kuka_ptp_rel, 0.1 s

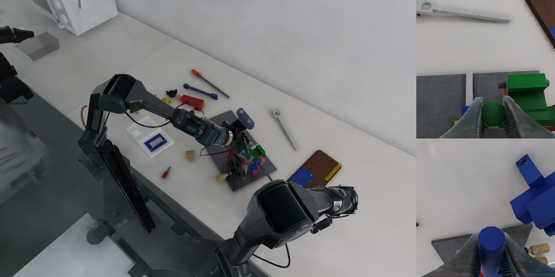R joints -25 100 -53 34 65 72, 266 -305 98, 3 52 -85, -92 35 18, 17. L joints -56 119 -83 53 35 -77, 341 -99 130, 67 -25 -70, -35 -94 0, 18. Camera -153 -356 907, 44 39 -81, 67 -75 0

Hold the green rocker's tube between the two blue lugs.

R: PTP_REL {A1 0.30, A2 -0.04, A3 0.10, A4 0.10, A5 -0.13, A6 -0.11}
R: GRIP(0.0)
L: PTP_REL {A1 -0.02, A2 -0.21, A3 0.04, A4 -0.20, A5 0.12, A6 0.25}
L: GRIP(0.0)
